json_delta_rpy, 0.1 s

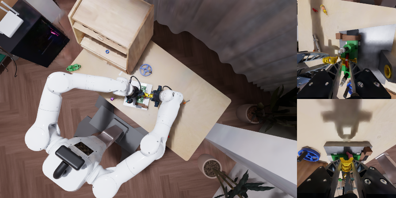R 504 -111 110, -19 46 -87, -92 -39 0, 26. L 470 -40 113, 15 -37 -92, -36 84 -40, 16. Camera 429 -148 1280, 4 3 -100, 58 -81 0

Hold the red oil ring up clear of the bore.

{"right": {"grip": 0.00}, "left": {"position": {"x": 0.2, "y": -1.4, "z": -3.0}}}
